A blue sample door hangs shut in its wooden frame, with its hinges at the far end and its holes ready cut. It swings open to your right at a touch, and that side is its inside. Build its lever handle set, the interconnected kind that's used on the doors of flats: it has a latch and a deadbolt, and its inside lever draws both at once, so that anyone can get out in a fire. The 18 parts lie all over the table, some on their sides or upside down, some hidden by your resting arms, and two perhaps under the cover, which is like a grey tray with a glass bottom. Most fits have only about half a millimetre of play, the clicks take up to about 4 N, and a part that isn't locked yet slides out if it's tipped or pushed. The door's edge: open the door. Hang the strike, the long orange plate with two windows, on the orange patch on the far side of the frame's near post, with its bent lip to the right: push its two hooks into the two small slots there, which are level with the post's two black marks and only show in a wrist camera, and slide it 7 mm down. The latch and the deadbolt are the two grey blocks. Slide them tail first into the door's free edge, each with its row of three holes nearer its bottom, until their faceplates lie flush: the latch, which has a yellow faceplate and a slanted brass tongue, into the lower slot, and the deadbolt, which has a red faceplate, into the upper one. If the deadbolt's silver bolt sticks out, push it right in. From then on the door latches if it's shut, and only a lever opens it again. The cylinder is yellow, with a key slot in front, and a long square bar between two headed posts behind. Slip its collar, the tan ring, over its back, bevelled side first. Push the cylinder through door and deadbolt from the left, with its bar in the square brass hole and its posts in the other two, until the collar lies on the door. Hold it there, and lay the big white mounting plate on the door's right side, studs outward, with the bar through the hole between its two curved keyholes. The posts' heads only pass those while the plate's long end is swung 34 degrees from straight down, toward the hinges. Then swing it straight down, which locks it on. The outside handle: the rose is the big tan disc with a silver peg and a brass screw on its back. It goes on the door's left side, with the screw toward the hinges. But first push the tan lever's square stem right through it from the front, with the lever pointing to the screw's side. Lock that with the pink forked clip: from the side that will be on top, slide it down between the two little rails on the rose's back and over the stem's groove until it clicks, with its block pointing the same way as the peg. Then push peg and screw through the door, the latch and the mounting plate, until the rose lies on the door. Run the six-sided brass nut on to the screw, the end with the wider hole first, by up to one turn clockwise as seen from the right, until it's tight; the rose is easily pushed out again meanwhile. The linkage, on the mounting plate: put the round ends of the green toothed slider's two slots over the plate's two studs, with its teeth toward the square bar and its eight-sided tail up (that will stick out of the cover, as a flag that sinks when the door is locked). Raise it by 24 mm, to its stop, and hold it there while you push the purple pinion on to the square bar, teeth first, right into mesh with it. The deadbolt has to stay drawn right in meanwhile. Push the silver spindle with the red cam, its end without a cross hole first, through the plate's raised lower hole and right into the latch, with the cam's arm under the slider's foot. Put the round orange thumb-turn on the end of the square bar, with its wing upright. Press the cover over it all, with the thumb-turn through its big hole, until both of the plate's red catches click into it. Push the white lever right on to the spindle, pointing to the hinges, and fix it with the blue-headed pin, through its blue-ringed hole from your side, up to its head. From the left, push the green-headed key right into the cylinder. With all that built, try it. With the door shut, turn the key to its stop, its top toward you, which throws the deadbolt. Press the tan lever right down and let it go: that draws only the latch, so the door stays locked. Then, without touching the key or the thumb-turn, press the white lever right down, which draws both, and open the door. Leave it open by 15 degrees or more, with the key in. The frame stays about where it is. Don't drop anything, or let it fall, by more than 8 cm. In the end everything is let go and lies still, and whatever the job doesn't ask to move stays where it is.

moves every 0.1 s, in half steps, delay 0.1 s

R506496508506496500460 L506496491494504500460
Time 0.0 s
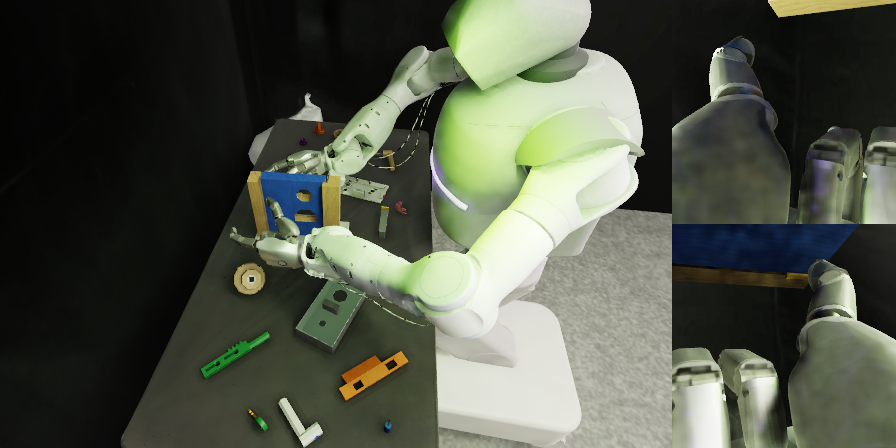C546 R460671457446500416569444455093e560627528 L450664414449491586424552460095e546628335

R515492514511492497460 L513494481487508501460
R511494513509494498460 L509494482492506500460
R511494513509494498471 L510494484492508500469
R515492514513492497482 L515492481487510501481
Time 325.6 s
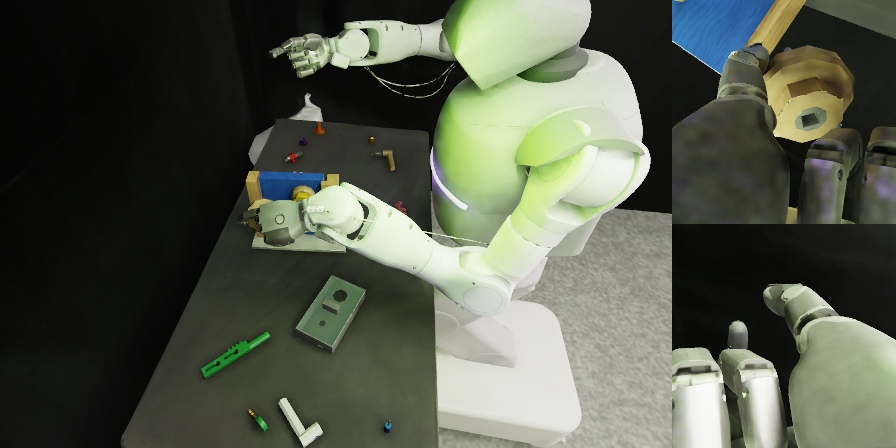C546 R463601500446477419570435472028e586611548 L459659408465575556414497450075e572661366

L516482519504508501490
L514482516503508503490
L516484519504508501490
L514482516502508501490e504502516
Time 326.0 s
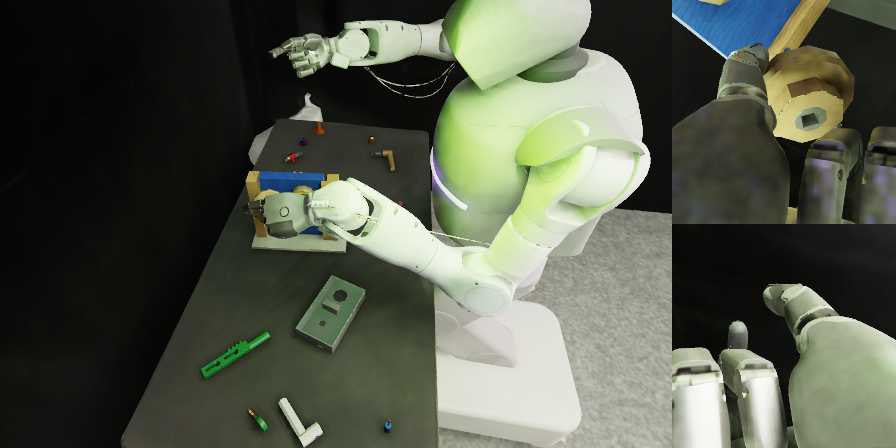C546 R463601500446477419570435472028e587611548 L462655411467573559411497455075e573661366

L511488513502506501490e504502518
R505502497 L511488513504506501490
R508506494 L514486516504508501490
R510508492499500502500 L516484519504508501490
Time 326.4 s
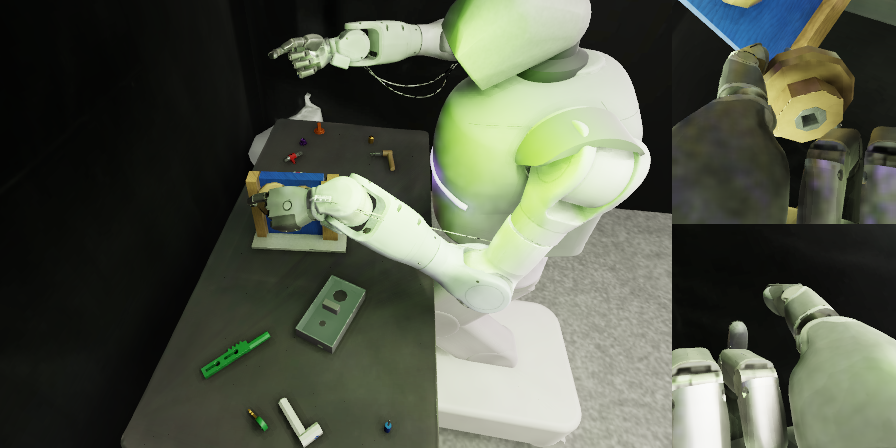C546 R463602500446477419570435472028e587611548 L464653414469572562409497458075e573662368

R510508492 L516484519504508501490
R510508494501498502500 L518482519504508501490
R510508494 L518482519504508501490
R510508492 L516484519504508499490
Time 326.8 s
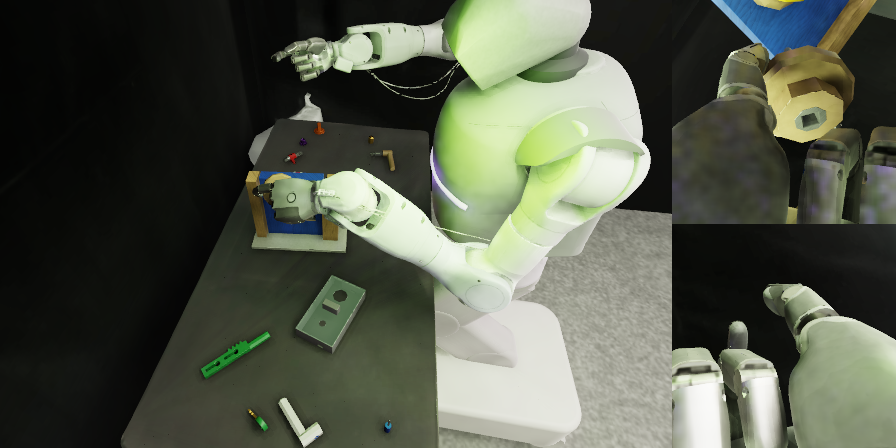C546 R465603499447476419572436472028e588611549 L468649418472570566407497464075e574662369

R507506496499500502500 L511490513502506499490
R510508494 L511490511502506501490
R515512490501498504500 L516486517504508501490
R518514488 L518486519504508499490
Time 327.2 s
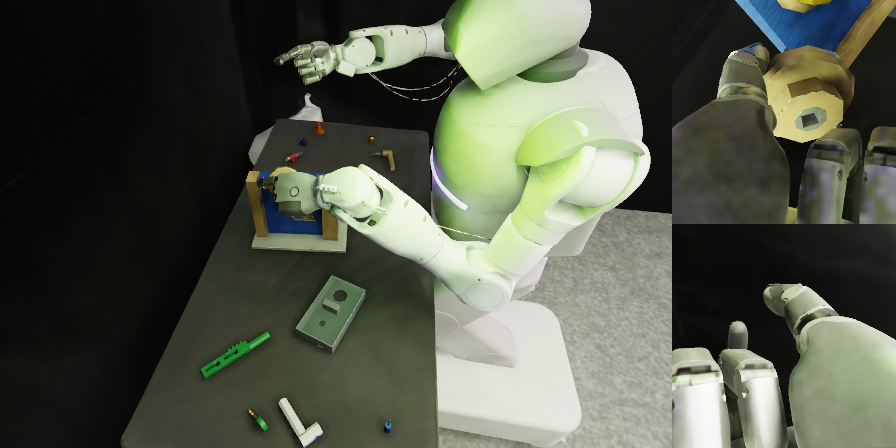C546 R467605497448475419573437472028e590610549 L471646421476569568405498469075e574662369

R518514488 L518486519504508499490
R517514490499498502500 L518486519504508501490
R517514490501498504500 L518484519502508501490
R518514488 L518484519502508499490
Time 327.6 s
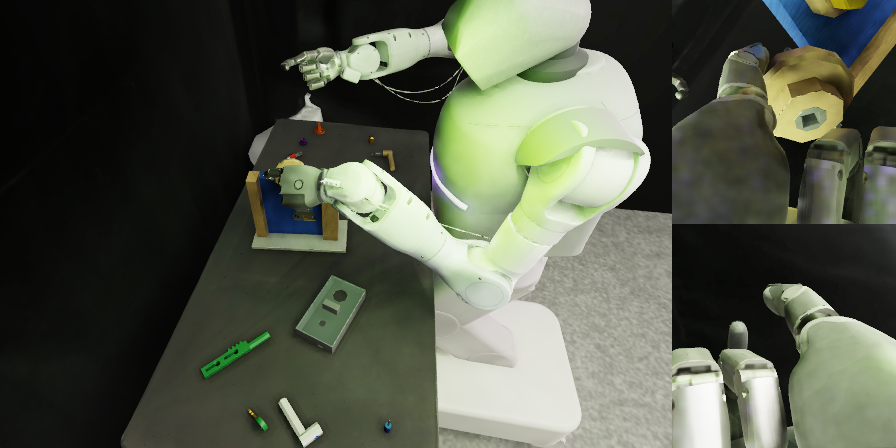C546 R471608495449474418574439473028e592609550 L474643425480567571403498474075e574662370

R513510491 L511488513504506499490
R513510491499498504500 L513492514504506499490e495498486
R518514488 L516490519504508499490e496498484
R520518487501498504500 L516488517502508499490
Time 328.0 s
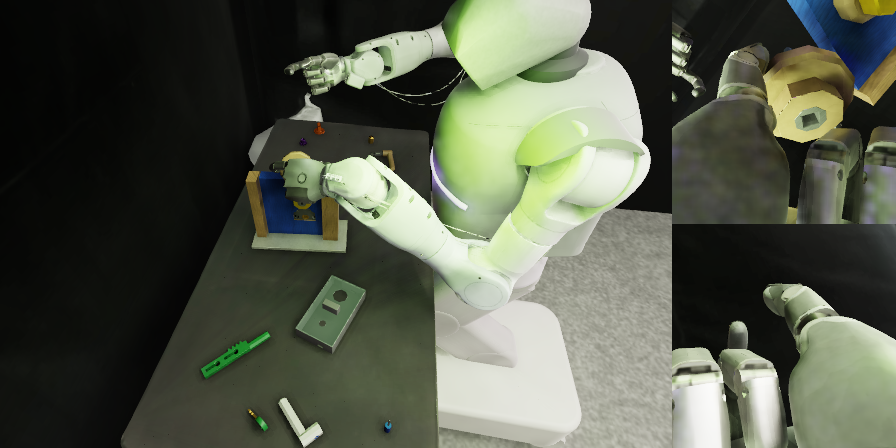C546 R474610493450473417576441474028e593609550 L477641428484565574402500479075e574662370

R520516489 L518486517502508499490
R520516487501498502500 L518486519504508499490
R520516487501498504500 L518488519504508499490
R520516487 L520488520504508499490e493498486
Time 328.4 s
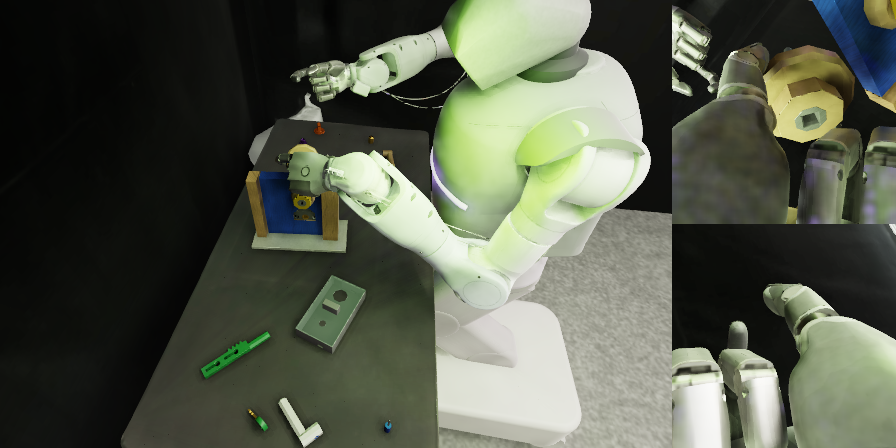C546 R478614490452472417578443474028e595608550 L481639432489564576401501484075e573662370

R517512490501498502500 L514492516502506499490e493496480
R517512490 L513492514502506499490
R518514486501498504500 L516490517505508497490
R520516487 L520490520505508497490
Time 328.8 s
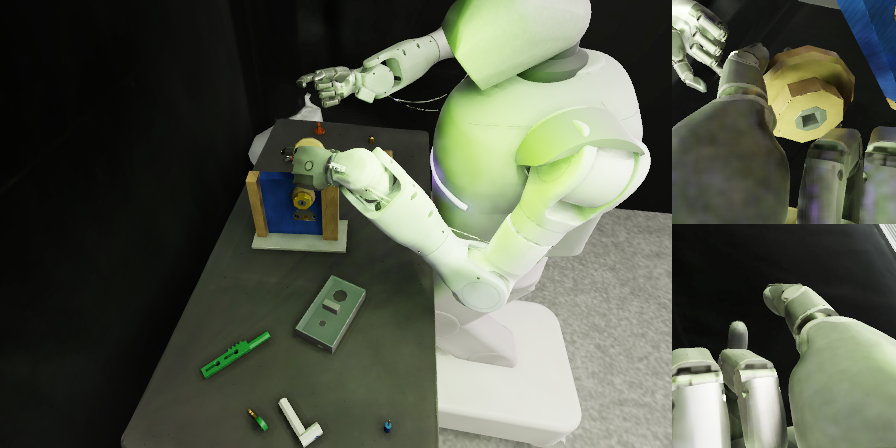C546 R482616488453472416579445475028e596607550 L484637435493562578401503489075e573661368

R520516487501498504500 L520492520504508499490e495498488
R520516487 L520492520503508497490e492496483
R520516487501498504500 L516492517503508497490
R520516487 L520490520505508497490
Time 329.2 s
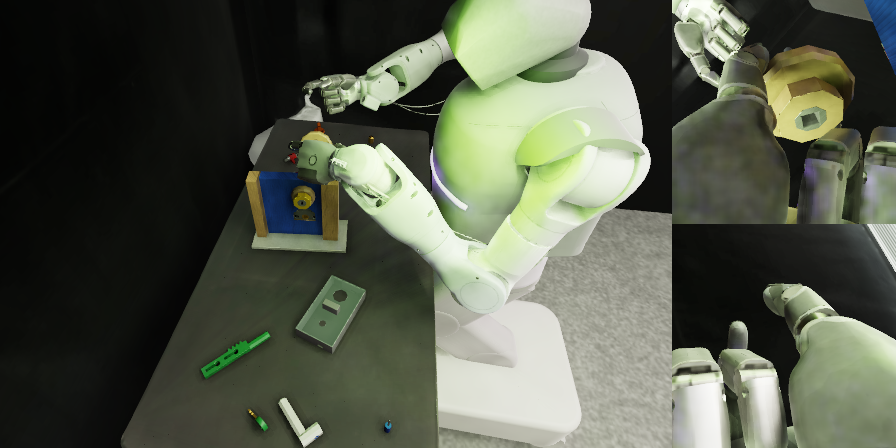C546 R486619485455471416581447475028e597607551 L487635439498560580400505494075e572661368

R515512490 L514492516502506499490
R515512490501498504500 L513494514502506499490e492496483
R520514489 L514494516505508497490e491494479
R523516485501498504500 L515496514503506497490
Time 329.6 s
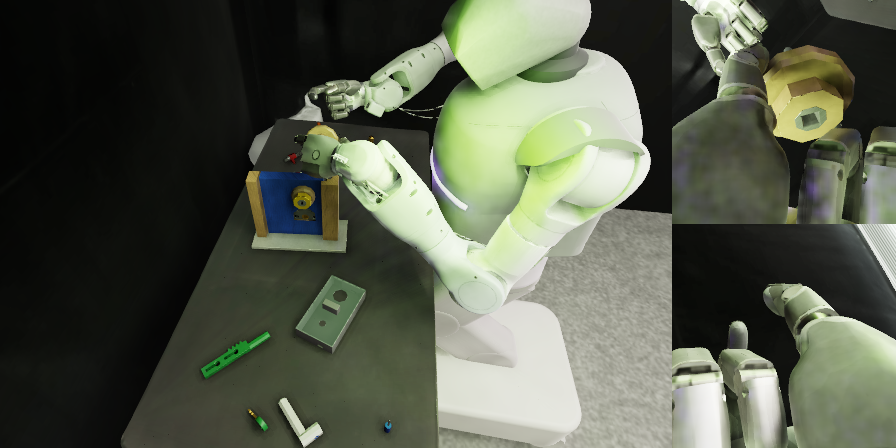C546 R490622483457470415583449476028e598608550 L491633443504558582400507501075e571661367

R520516487e509514498 L517494515502506499490
R520516487501498504500e509516496 L516492517502508499490
R520518487 L516494517503508497490e490496489
R521514485499498504500 L516494517505506497490e491496485
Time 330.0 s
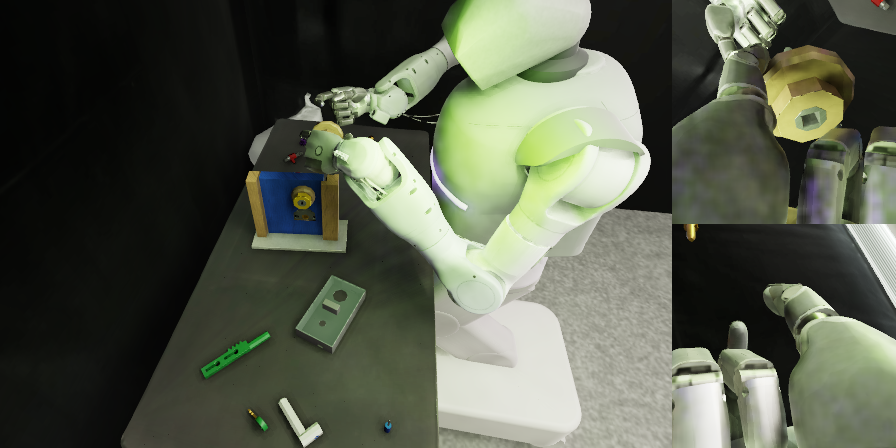C546 R494625481458469414584452476028e599609550 L494632445508556582400508505075e570661367

R515512490 L511496511
R515510490501498502500 L510494511502504499490
R516510486 L510496511503506497490
R516512486501498504500e509520496 L511496511
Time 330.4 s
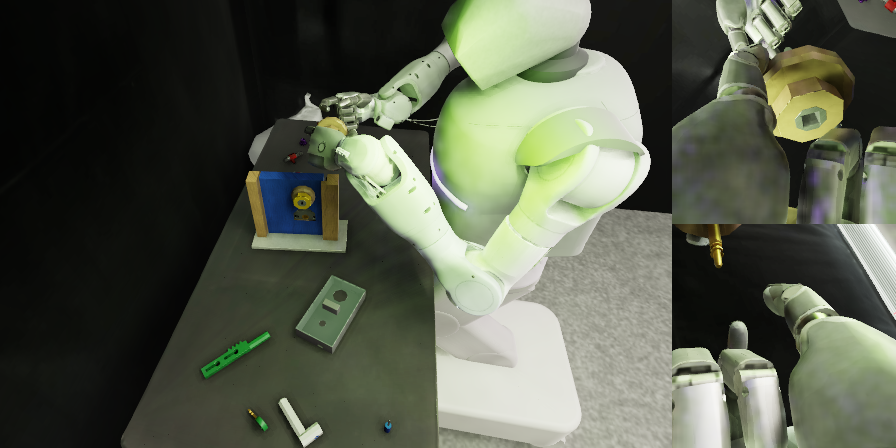C546 R498628478460469414586454477028e600611550 L497631449513554583401509509075e570660367

R514510487e510522494 L510496509501504498490
R513512489 L510496509e502500509
R511508490 L508496508502504499490e494498490
R510508492501500502500 L507496506e492496481
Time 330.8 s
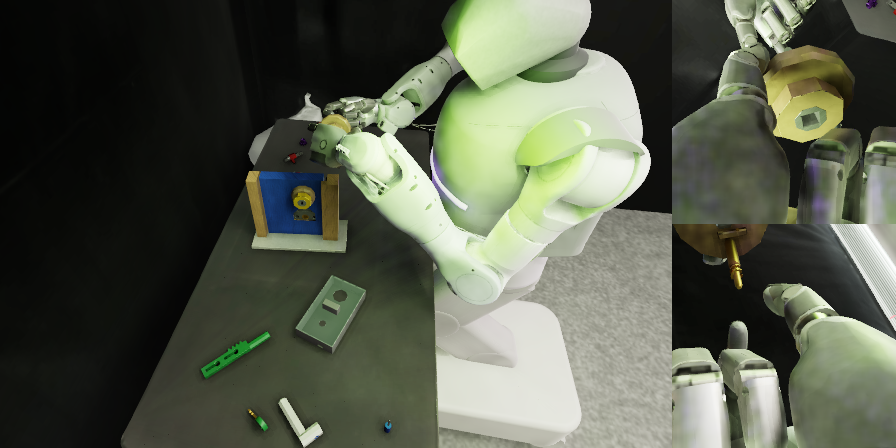C546 R500630476461468413587455478028e601613549 L499631451516553583401511512075e572661373

R508506492 L505498503
R508506492499498502500e512522493 L507498506502502499490e500500500
R506504493e514524493 L505498505e492498483
R502504494
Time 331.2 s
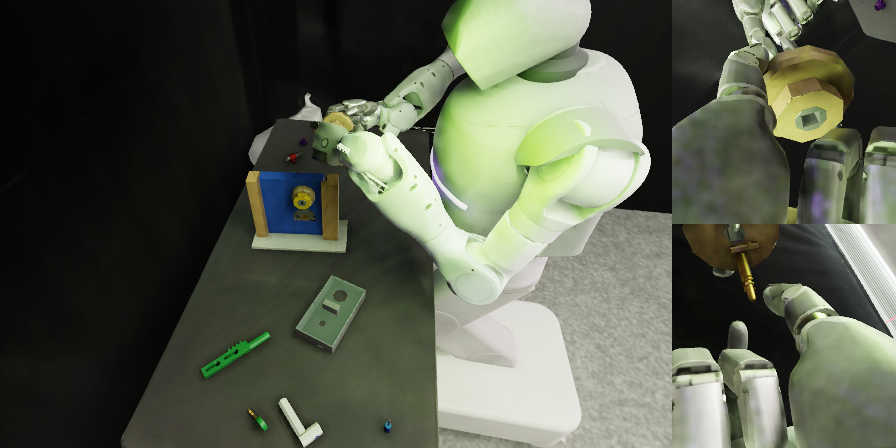C546 R502631474462468413587457478028e602615549 L500630452517552584401511513075e572661373

R498498491
R498496491
R498496493
R498498493e513526491
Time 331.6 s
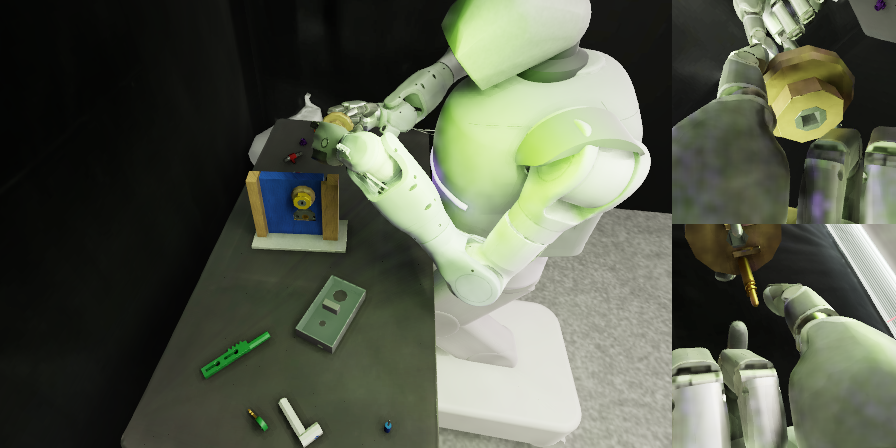C546 R502631473462468413587456478028e603618548 L500630452517552584402511513075e571661372

R498498491e516532488
R500500492
R498496493
R498496493
